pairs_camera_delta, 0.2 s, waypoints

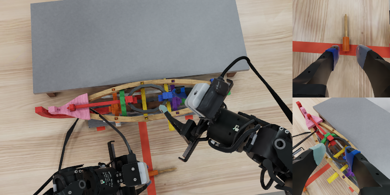R 43 7 636, -76 -37 54, 55 -81 22, 32. L 2 176 777, 74 3 67, 19 95 -26, 25. Camera 824, 0 -26 -97

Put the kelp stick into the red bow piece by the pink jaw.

R: position x=+0 y=+0 z=+0 rotation rx=-0.1 ry=+0.0 rz=+0.0 grip=+1 | L: position x=+2 y=+0 z=+6 rotation rx=+0.4 ry=+0.0 rz=-0.4 grip=+1
